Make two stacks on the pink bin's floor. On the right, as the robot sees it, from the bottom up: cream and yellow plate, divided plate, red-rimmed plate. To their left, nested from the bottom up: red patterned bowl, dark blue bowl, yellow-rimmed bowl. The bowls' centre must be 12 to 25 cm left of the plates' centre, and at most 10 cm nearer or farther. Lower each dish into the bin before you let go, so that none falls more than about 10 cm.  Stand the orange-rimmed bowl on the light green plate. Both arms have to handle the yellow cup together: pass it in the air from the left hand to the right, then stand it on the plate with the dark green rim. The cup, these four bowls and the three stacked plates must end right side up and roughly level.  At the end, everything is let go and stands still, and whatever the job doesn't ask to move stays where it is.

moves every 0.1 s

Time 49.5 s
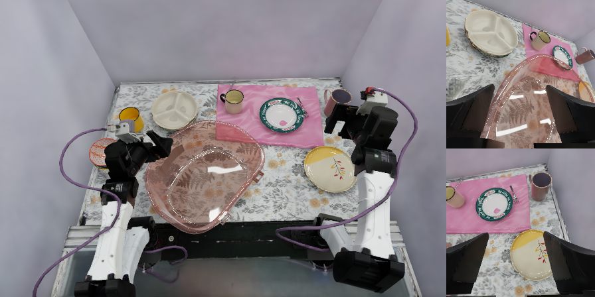C560 R593667372507537593599508489090 L442683364524525594588454489091

R497511492497497495460 L494507510496496498460
R494522485494493490460 L487513520493492496460
R491532477491490486460 L482518530490489494460
R489533474491488483469 L478514535491487494471
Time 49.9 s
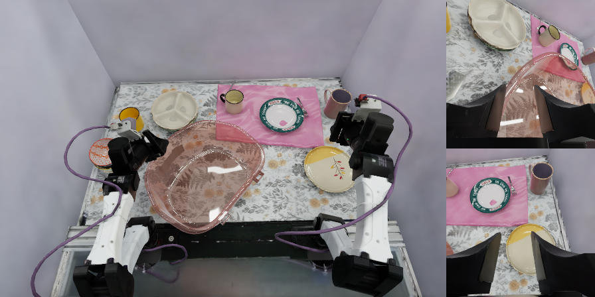C560 R592674368506542591600501493042 L439693368521537591586450501043

R488532474491487481474 L476505537494486494476
R488533474490487481487 L476495539497486494488
R490533474490487480500 L474494540497484495500
R491534473490488480500 L474498540496484495500
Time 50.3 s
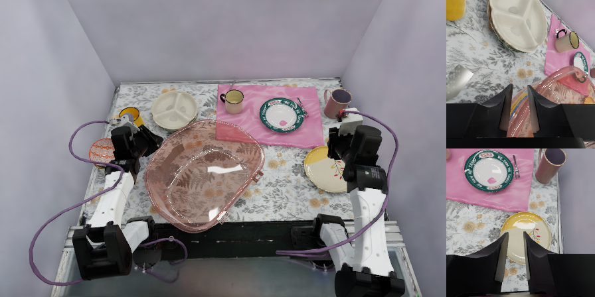C560 R587684360501549587599485508022 L433701377512550586582446520025

R493535473490488480500 L475495541497485495500
R493535473489489480500 L475494543498485495500
R495535474489489480500 L475494543497485495500
R495536474489489480500 L475496543497485495500
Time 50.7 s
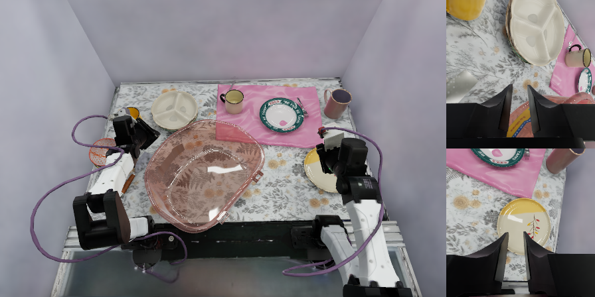C560 R584694352499558582592470523022 L427707387503559581575445537025

R497537474489490480500 L474497542496485495500
R498536474489490479500 L473500540495484495500
R498535474489490479500 L477505538493485495500
R499534474490491479500 L482510536492485495500
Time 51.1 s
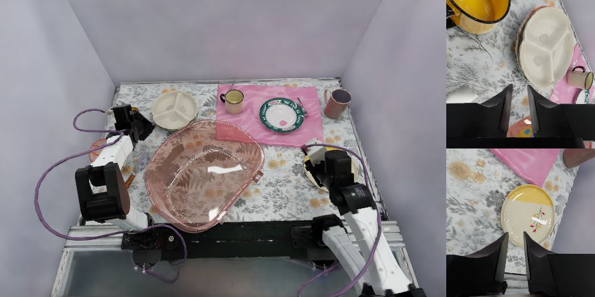C560 R580705345498566576581457539022 L421711399496566575566445551025

R500535473490492480500 L491516531493487495500
R501533472491493480500 L498520528495489496500
R505522480494498485500 L500511519498492498500
R508521485494499486500 L501499515501495499500
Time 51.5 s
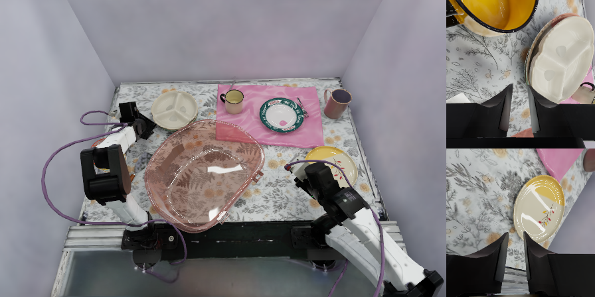C560 R577715338500572569566449554022 L419722403492574567557448564025

R511520489495501487500 L501486513504498501500
R510523490495499487500 L499481513506498501500
R507518492495499490500 L499482512505499502500
R509513497497500492500 L500482512505500502500
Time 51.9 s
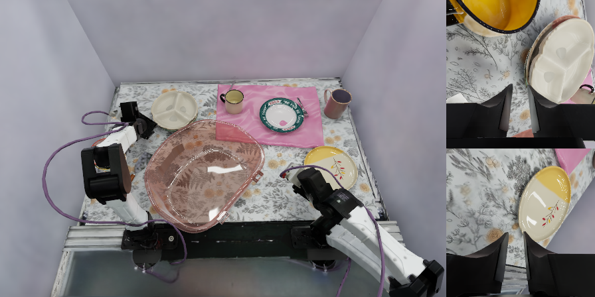C560 R578721335505576565559445559022 L419721404491573567556448564025

R510509502498501494500 L500484511505500501500
R509510504499500494500 L501489507503500501500
R508509506499500495500 L500496502
R504507507500498496500 L500498501
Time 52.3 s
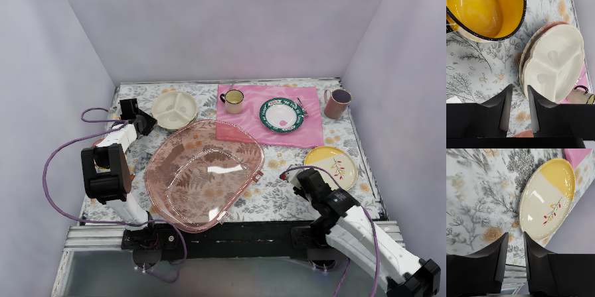C560 R581725335509577563557444560022 L419718407490571569557447563025

R503506508500498497500 L500497501
R502507507500497498500 L500498500
R502506507500498498500 L500498500
R500504505
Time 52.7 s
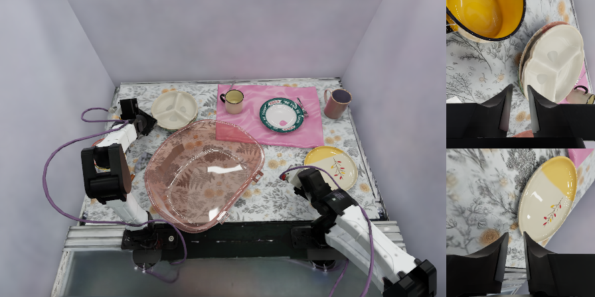C560 R582727336511577562554443561022 L419718407490571569557447563025

R499501505
R498500504
R499500503
R499500502
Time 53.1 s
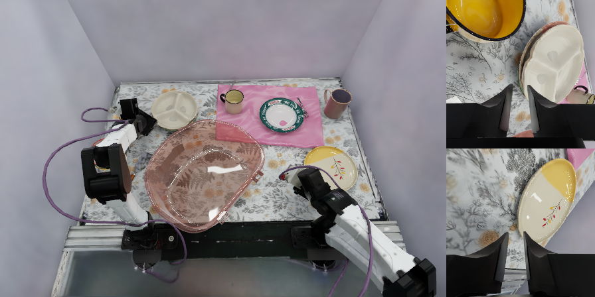C560 R582727337510577563554442562022 L419718407490571569557447563025

hold
hold
hold
hold
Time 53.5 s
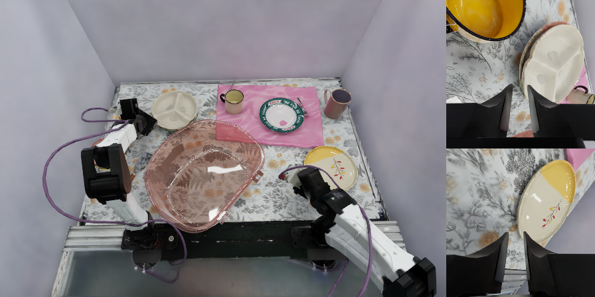C560 R582727337510577563554442562022 L419718407490571569557447563025

hold
hold
hold
hold
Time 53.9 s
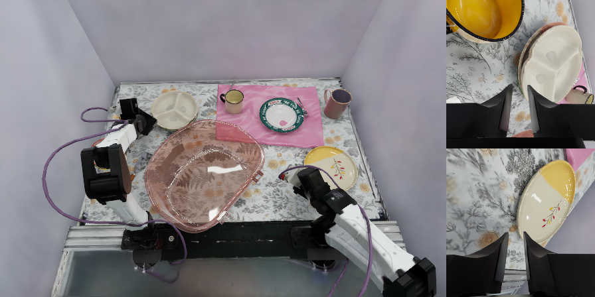C560 R582727337510577563554442562022 L419717407490571570557446563025

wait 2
R505507504 L504507504500500499500
R508513507 L507511508500500498500
R510517509 L509515510500501497500
R504510508 L508517508
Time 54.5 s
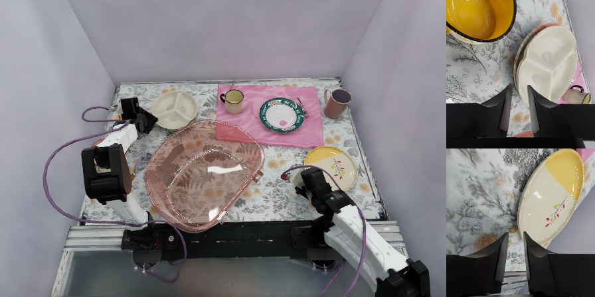C560 R585731337513578561555443561022 L421717409490569572557444561025

R500506511502496501500 L506521507498500498500
R499503512503496501500 L506522506497500498500
R501505511502498501500 L506521506497500498500
R502506509 L506523505497500499500
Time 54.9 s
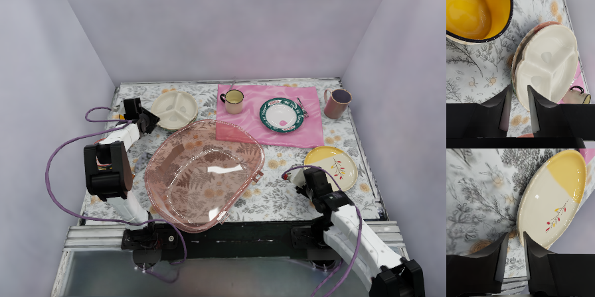C560 R586734339512578561554443562022 L422719410491569572556444560025

R501505509502498501500 L504523504497500499500
R501504509503498501500 L504521505
R501504509502498501500 L503522504497499499500
R500504506 L503522502496499499500
